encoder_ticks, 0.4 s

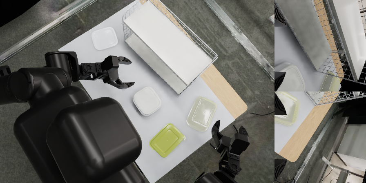R joints 5 -30 -1 -127 -6 52 36, 481 -219 138, 68 47 -56, 61 -78 9, 84. L joints 56 30 12 -157 19 41 -6, 282 194 126, 73 -35 -59, -45 -89 -3, 86. Camera 130 -51 1098, 12 17 -98, 81 -58 0
2102,1711,2033,604,1975,2642,2461,84,2682,2389,2186,267,2265,2512,1985,86

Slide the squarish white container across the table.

1968,1668,2187,653,1998,2715,2502,79,2433,2412,2009,239,2299,2798,2062,79
